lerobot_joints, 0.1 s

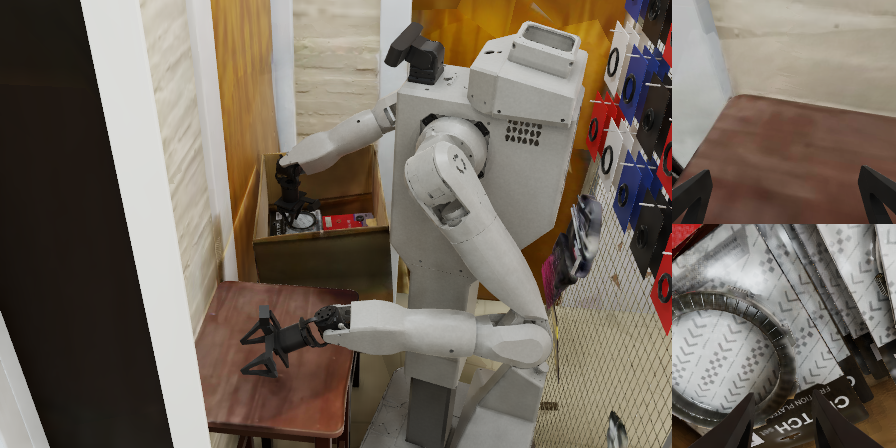R joints -55 -46 84 75 48 44 57, 598 -287 -92, 0 -6 -100, 11 99 -6, 35. L joints -39 3 28 -130 23 25 -10, 339 494 89, 82 44 -36, 48 -88 0, 89. Camera -284 1474 1233, 31 -76 -56, -93 -38 0
{"right_j1.pos": -54.5, "right_j2.pos": -46.0, "right_j3.pos": 84.2, "right_j4.pos": 75.4, "right_j5.pos": 47.7, "right_j6.pos": 44.2, "right_j7.pos": 56.6, "right_grip.pos": 39, "left_j1.pos": -39.4, "left_j2.pos": 2.9, "left_j3.pos": 27.8, "left_j4.pos": -129.5, "left_j5.pos": 22.7, "left_j6.pos": 25.2, "left_j7.pos": -10.1, "left_grip.pos": 99}

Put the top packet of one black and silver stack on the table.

{"right_j1.pos": -54.3, "right_j2.pos": -45.7, "right_j3.pos": 84.6, "right_j4.pos": 75.2, "right_j5.pos": 48.2, "right_j6.pos": 44.1, "right_j7.pos": 56.4, "right_grip.pos": 40, "left_j1.pos": -39.4, "left_j2.pos": 2.9, "left_j3.pos": 27.8, "left_j4.pos": -129.5, "left_j5.pos": 22.7, "left_j6.pos": 25.2, "left_j7.pos": -10.1, "left_grip.pos": 99}
